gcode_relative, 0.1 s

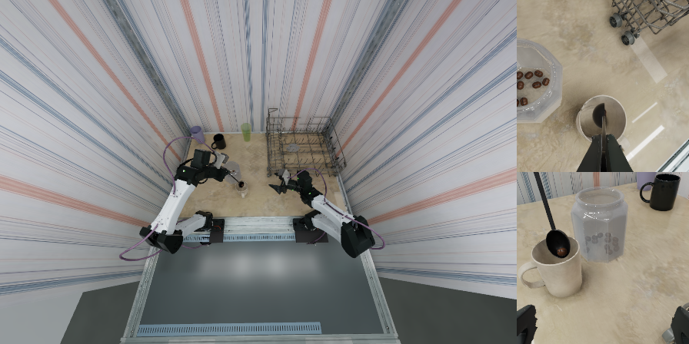R 220 -87 178, 42 86 -28, 90 -44 -1, 80. L 226 162 264, 42 -53 -74, -54 -80 27, 3. Camera -167 -2 954, 49 0 -87, -1 -100 -1

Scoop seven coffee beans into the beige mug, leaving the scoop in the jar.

T1 G91 G1 X0.0 Y0.0 Z0.0 A0.0 B0.0 C0.0 S80.4
T2 G91 G1 X-5.0 Y-6.2 Z0.0 A2.5 B-1.5 C-0.1 S0.0
